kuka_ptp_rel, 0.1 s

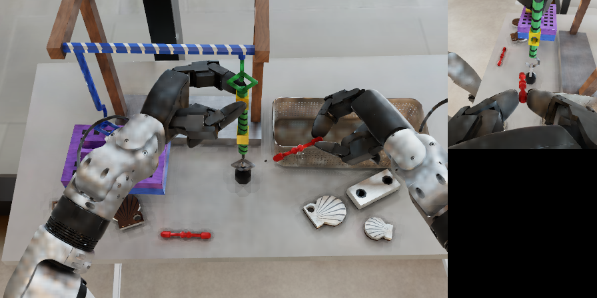R joints -52 -47 49 22 30 23 5, 391 -94 130, -14 83 -54, 99 17 1, 7, tips -17 93 120, -16 108 113, -53 60 56. L joints -44 28 -23 9 -46 33 10, 392 14 216, 4 -100 -2, 100 3 3, 16, tips 1 71 126, 1 94 129, 42 40 58. Camera -3 -1 702, 55 5 -83, 6 -100 -2

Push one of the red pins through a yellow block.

R: PTP_REL {A1 0.53, A2 0.63, A3 -0.89, A4 0.59, A5 1.22, A6 0.02, A7 -0.06}
R: GRIP(0.0)
L: GRIP(0.0)
